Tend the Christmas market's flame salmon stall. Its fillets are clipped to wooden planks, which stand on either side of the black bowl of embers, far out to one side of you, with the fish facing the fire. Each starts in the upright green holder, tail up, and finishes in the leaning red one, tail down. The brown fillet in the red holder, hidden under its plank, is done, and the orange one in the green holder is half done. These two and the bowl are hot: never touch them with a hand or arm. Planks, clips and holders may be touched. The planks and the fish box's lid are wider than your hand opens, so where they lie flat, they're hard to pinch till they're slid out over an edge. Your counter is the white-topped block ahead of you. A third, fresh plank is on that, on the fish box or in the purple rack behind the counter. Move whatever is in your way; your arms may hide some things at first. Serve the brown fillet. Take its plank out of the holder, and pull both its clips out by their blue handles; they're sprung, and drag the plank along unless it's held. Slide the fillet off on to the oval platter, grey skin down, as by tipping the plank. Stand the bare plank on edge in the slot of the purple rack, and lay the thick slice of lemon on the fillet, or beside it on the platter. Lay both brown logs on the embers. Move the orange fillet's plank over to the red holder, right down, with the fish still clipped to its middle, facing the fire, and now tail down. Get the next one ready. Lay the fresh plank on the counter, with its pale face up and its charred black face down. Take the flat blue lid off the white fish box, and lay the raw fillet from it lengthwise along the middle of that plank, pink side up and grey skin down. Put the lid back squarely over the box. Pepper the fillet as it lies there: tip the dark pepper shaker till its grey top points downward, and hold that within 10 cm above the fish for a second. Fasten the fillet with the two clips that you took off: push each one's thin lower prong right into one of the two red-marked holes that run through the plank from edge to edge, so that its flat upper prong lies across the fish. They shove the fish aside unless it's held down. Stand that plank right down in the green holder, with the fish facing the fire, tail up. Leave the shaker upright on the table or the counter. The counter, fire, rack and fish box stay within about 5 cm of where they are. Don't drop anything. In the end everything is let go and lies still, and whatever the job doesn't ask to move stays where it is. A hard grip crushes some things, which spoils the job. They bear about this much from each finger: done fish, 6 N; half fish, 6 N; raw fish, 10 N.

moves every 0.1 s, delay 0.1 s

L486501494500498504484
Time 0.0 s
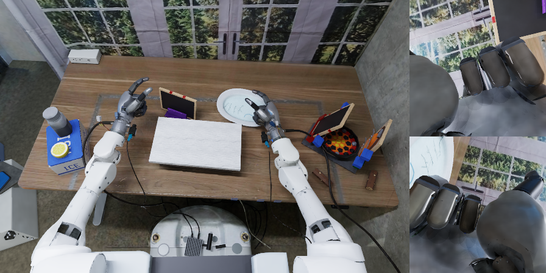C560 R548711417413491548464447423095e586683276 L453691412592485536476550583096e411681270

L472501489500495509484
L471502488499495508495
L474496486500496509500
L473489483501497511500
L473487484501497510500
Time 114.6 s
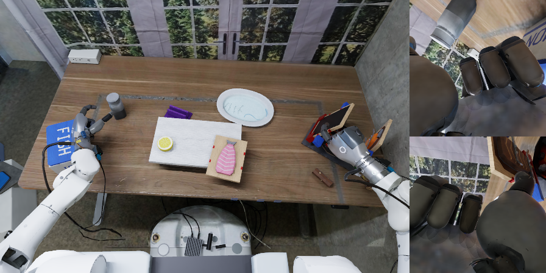C560 R619693369536537586572547449069e608666224 L405713399545558568411519542078e389666254

L500510516502502505500
L501510512501502504500
L500509512501503505500
L500510511501503504500
L499508510501502504500
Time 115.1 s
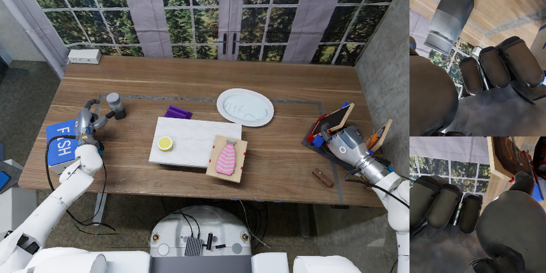C560 R619693369536537586572547449069e608666224 L404717407542560568412508547078e393669262

L500507508501501503500
L501506507501501503500
L501506506
L500507506500501502500
L500506506501502503500
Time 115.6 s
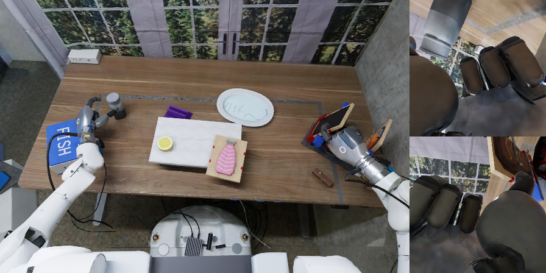C560 R619693369536537586572547449069e608666224 L404720411540561568413502549078e395670266

L500505503
L500504501
L501502500
L502502499
L502502499
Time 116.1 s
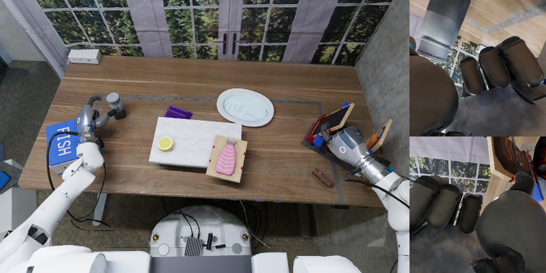C560 R619693369536537586572547449069e608666224 L404720412540561568414499550078e396671268

L501502499
L501502499
L501502499
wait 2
L504507506
L507511511
L507510513
L503503510
L502502508
L502502508
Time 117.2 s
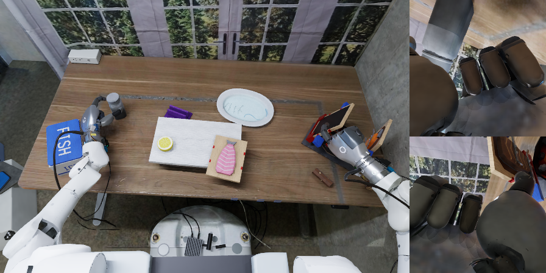C560 R619693369536537586572547449069e608666224 L407725416540562568414500551078e400673272

L503503508
L503502507
L502502507
L502502507
L502502507
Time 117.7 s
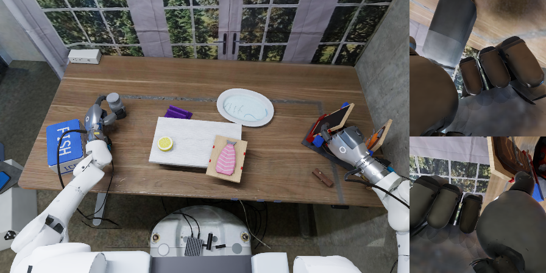C560 R619693369536537586572547449069e608666224 L408728418540562568414500551078e403674275

L501500505
L500498503
L499498502
L499498502
L499498502
L499497502
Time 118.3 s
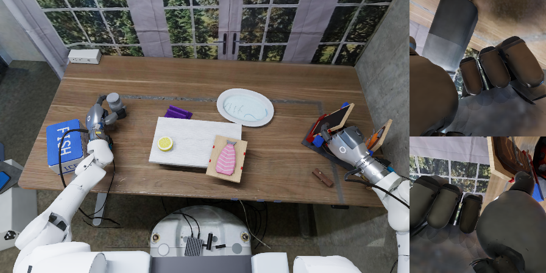C560 R619693369536537586572547449069e608666224 L409729420540562568414500551078e404675276

L499498501
hold
hold
L500499500500499500460
L500500500500499500460
L500500500500500500460
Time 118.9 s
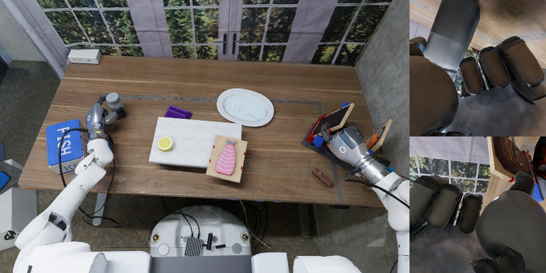C560 R619693369536537586572547449069e608666224 L409728420539562568414500550055e404675277

L500501500500500500460
L500500500500500500460
L499500500500500500460
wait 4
L500483498499500499490
L501467497
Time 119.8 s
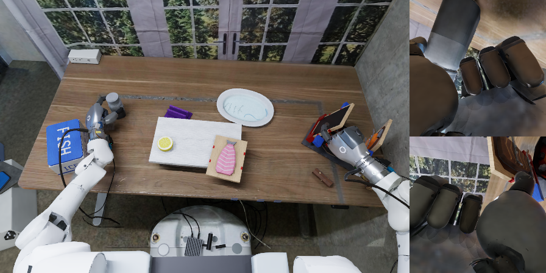C560 R619693369536537586572547449069e608666224 L409727420540562568413501550054e403674275

L506462487499503494490
L511470477497505489490
L512476468495506487490
L514475465495506485490
L516474463494506485490
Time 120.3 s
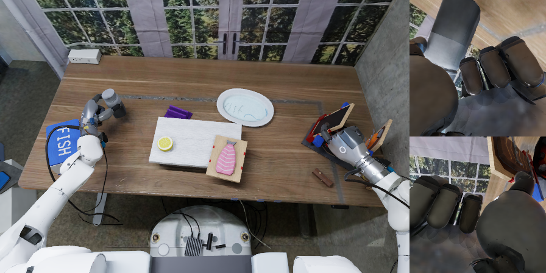C560 R619693369536537586572547449069e608666224 L413712411554557562418519554054e392667265

L518475462493507485490
L521473461493507485490
L521473462493506485490
L521477466493505488490
L520481470494504490490
